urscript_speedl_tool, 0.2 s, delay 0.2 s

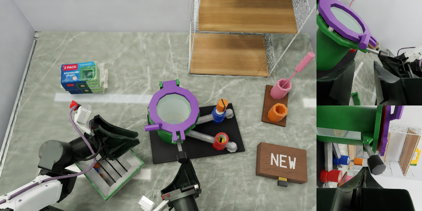R 51 714 167, -29 9 95, -9 -99 7, 0. L -89 676 229, 91 -12 40, 23 -65 -73, 31. Camera 869, -3 90 43, 100 3 0

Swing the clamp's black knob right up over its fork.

speedl(in_tool([-0.016, 0.047, 0.043, -0.03, -0.05, 0.06]), a=5) # right
rq_move(255) # right
speedl(in_tool([0.002, 0.001, 0.000, 0.00, 0.02, 0.01]), a=5) # left
rq_move(160) # left
